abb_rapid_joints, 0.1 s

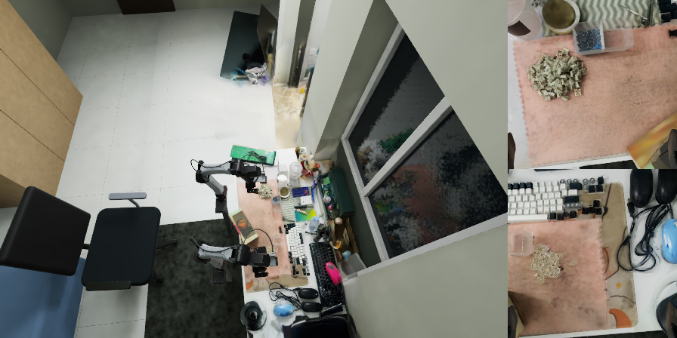R joints -12 77 99 -83 -6 -12, 279 -272 313, 50 1 -86, 2 -100 0, 98. L joints -8 69 85 -80 -2 -6, 251 201 272, 45 -2 -89, -4 -100 0, 98. Camera 208 -498 1750, 2 48 -88, 100 -4 0
T_ROB_R: MoveAbsJ [-12.1,76.8,99.2,-83.0,-6.2,-11.7], vmax, fine, tool0;
T_ROB_R: g_MoveTo 98.2;
T_ROB_L: MoveAbsJ [-8.3,69.3,85.5,-79.8,-2.4,-5.5], vmax, fine, tool0;
T_ROB_L: g_MoveTo 98.2;

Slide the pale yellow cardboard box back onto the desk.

T_ROB_L: MoveAbsJ [-20.5,66.9,80.3,-78.0,-9.6,-20.0], vmax, fine, tool0;
